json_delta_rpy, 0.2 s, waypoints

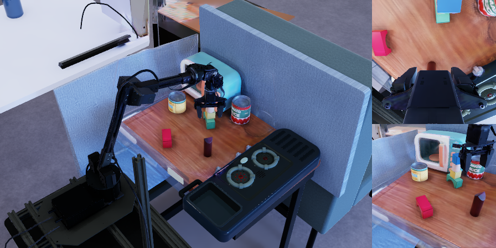R 389 -24 135, -2 0 -100, 81 -58 -2, 56. Camera -359 -791 1058, 48 56 -67, 76 -65 -1

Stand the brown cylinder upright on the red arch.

{"arm": {"position": {"x": -16.4, "y": -18.1, "z": -4.4}, "rotation": {"roll": -0.1, "pitch": -0.5, "yaw": -1.0}, "grip": 0.99}}
